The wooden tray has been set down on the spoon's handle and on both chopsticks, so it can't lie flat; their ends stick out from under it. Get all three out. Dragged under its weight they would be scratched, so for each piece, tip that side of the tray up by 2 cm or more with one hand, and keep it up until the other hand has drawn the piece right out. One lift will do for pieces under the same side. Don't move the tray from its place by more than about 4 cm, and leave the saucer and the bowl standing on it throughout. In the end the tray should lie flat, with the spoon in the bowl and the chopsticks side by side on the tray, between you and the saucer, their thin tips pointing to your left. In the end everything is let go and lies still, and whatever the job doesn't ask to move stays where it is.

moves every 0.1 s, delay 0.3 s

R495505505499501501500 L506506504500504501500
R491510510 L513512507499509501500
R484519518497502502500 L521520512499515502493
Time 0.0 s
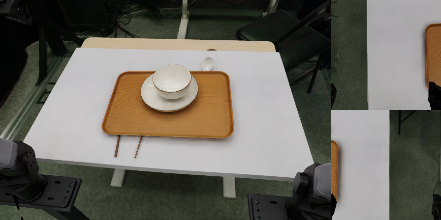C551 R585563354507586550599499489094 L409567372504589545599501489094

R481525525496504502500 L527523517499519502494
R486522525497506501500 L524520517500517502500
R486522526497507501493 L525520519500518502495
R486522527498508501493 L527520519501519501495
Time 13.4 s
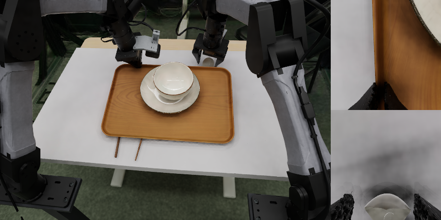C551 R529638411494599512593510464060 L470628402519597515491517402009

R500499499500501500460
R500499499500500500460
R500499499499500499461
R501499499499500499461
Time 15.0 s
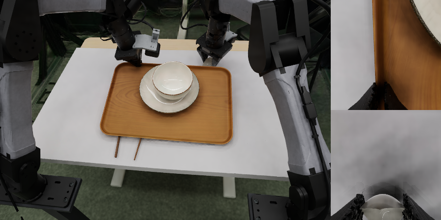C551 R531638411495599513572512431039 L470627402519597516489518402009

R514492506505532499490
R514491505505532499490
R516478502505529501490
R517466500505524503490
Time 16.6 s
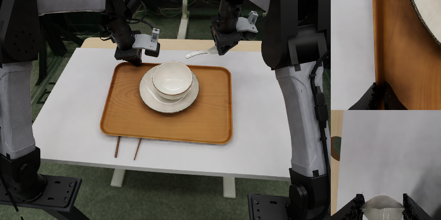C551 R538623412498598520517520403039 L470626402519597517489519402009

R504483499501503502490
R504486499
R504488499
R504489499
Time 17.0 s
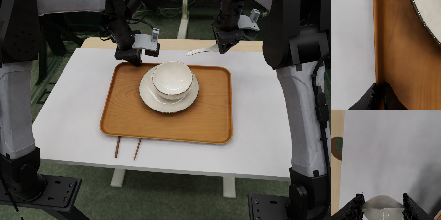C551 R538621411497598520515520403039 L470626402519597517489519402009

R504489499
R503490499
R502493499
R500496500
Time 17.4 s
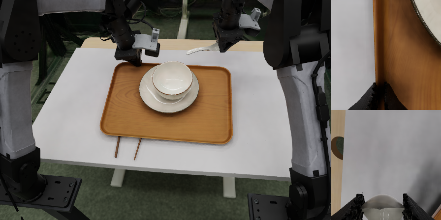C551 R539620411496598520514520403039 L470626402519597517490519402009

hold
hold
hold
hold
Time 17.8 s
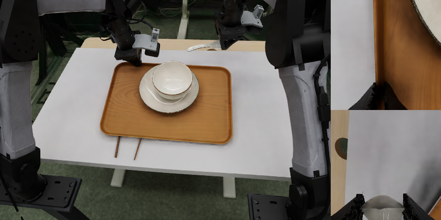C551 R539617411496598521513521403039 L470626402519597517490519402009

R494498490498499502490
R489495479496499504490
R483491467494499506490 L500503500
R478490459493498508490 L500505500498500500492
R475492458492498508490 L501506501
R469496458491498509490 L501509501496500500492
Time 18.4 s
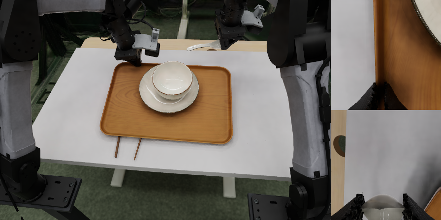C551 R539616409494598520512520403039 L470626402519597517490519402009

R465499459490498509490 L501513501494500500492
R465502459489498509490 L501515502493500500492
R463503461489498509490 L501518502492501501492
R460504463489498509490 L501521502491501501492
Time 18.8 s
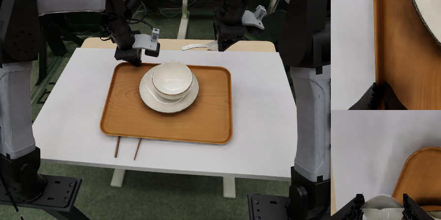C551 R533610398486598516511517402039 L470627402519597517490519402009

R459505466489498509490 L500522502490501501492
R457507467488499509490 L500523501490501500492
R456508469488499509490 L499524500490501500492
R457509470488499509490 L499523500490501500492
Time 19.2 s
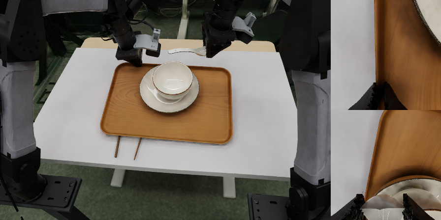C551 R522608388477597509512512401039 L470628403518597514490516402009

R460514474489499507490 L498524499490501500492
R466519479491500505490 L499523499490501500492
R472523484492500503490 L499521499491501500492
R478523489493500502490 L499520499491501500492
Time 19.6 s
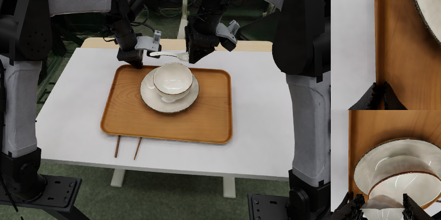C551 R510607382469595502513506401039 L470630403517598510491512401009

R481523495495500502490 L499519499492501500492
R484526497496500501490 L499518498492501500492
R485529497496500500490 L499517498493501500492
R485530496495499500490 L499517498493501500492
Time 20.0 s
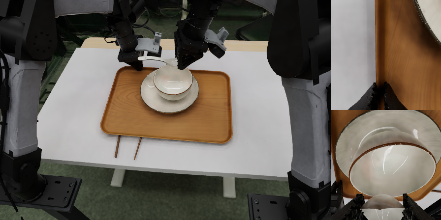C551 R503608377465594498513502401039 L470632403516598507491509401009

R486530497495499499490 L499517498493501500492
R486531497495499499490 L499517498493501500492
R487534497495499499490 L499518498492501500492
R488533497495499499490 L498516498493501500492
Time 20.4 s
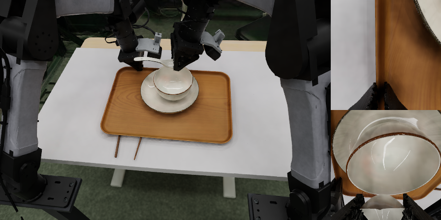C551 R500609377464593499512503401039 L470633403516598507491508401009

R491532497495499498490 L499511497495501499492
R493530497495499498490 L500505497498502499492
R494529496494499498490 L501502497
R494529496494498498490 L501502497
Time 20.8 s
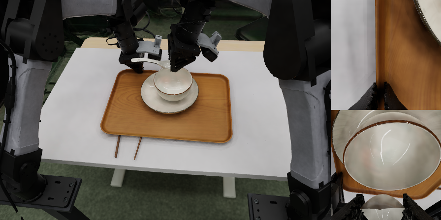C551 R498610377463593499512504401039 L470636404516599502492503400009

R494529495494498498490 L501502497
R495526496495498498490 L501502497
R497515496497499499490 L501502497
R498504499 L501502497
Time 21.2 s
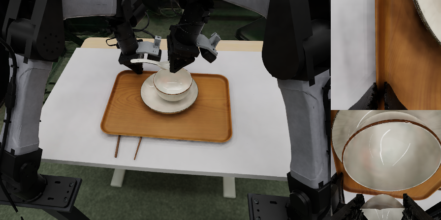C551 R497612377464593498512503401039 L469637404516599501492502400009

R499498501 L501502497
R500498500 L501502498
R500498500 L501502497
R500498500 L501502498
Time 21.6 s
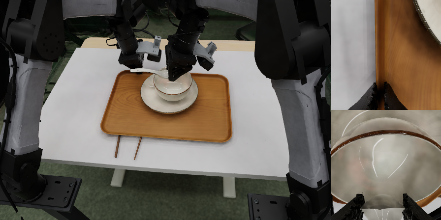C551 R496618376466594494513499401039 L469637404516599501492502400009

R500498500 L501502498
R500498500 L501501498
L501501498
R500498500 L501501498
